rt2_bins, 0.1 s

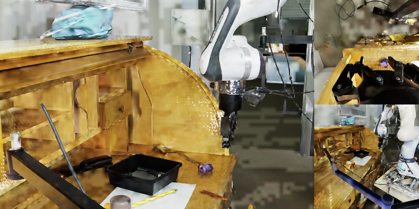R 464 -297 80, 1 0 -100, -26 97 0, 73. Camera -77 824 468, 58 -79 -21, -80 -59 0

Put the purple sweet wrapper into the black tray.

0 129 130 127 128 128 128 31
